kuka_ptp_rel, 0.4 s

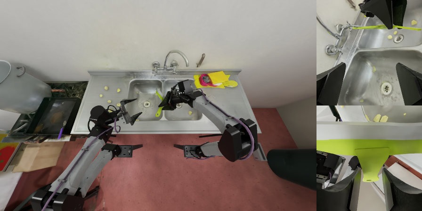R joints 22 97 67 -29 -46 52, 284 -26 313, 7 80 -59, -25 -56 -79, 36. L joints -7 52 24 20 58 42, 262 123 374, 41 -91 -7, -75 -30 -59, 87. Camera 62 -2 883, 38 0 -93, 0 -100 0

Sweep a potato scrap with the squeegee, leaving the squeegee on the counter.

R: PTP_REL {A1 0.99, A2 1.08, A3 -9.74, A4 28.09, A5 -6.41, A6 28.08}
R: GRIP(0.0)
L: PTP_REL {A1 -3.73, A2 9.96, A3 -3.84, A4 21.33, A5 3.86, A6 2.61}
